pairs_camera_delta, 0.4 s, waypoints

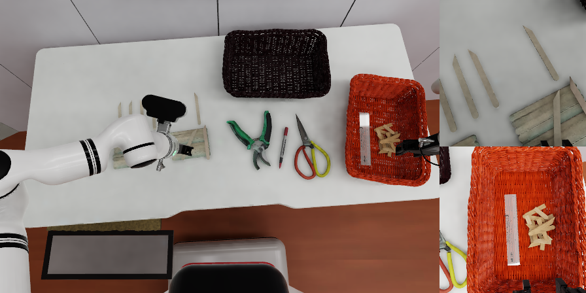R 446 13 710, 3 20 98, 99 9 -5, 35. L -108 3 852, 11 1 99, 96 26 -11, 19. Camera 853, -2 -28 -96

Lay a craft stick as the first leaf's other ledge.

R: position x=+0 y=+0 z=+0 grip=-1 | L: position x=-56 y=-66 z=+21 rotation rx=-2.1 ry=-8.1 rz=-23.7 grip=+1
